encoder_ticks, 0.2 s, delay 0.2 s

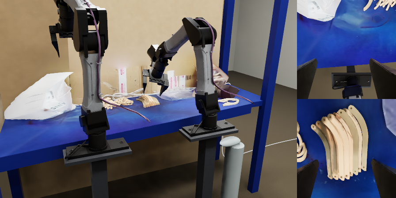R joints 12 100 66 -24 2 27, 395 -139 62, 52 7 -85, -21 -95 -21, 87. L joints 11 86 112 -88 6 9, 275 270 306, 48 -1 -88, 0 -100 1, 87. Camera -814 358 455, 88 -35 -32, -37 -93 0
2180,3185,2799,1774,2069,2355,87,2171,3021,3318,1048,2112,2153,87

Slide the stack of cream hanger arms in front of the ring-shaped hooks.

2183,3218,2744,1851,2074,2356,87,2171,3021,3318,1048,2112,2153,87
